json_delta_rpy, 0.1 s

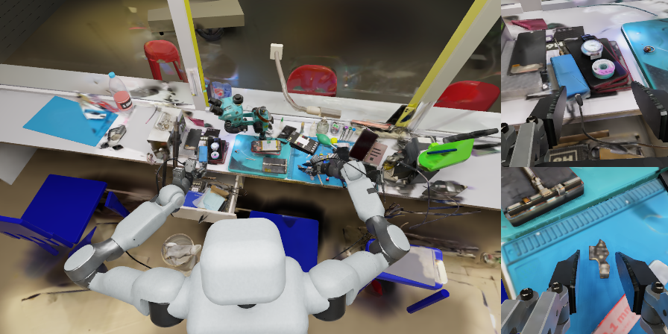R 654 -289 9, 51 57 -64, 75 -66 1, 34. L 630 219 111, 83 -24 -50, -27 -96 1, 56. Camera -107 -18 1215, 54 0 -84, -3 -100 -2

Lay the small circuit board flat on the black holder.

{"right": {"position": {"x": 0.5, "y": 0.9, "z": -3.3}}, "left": {"grip": 0.57}}
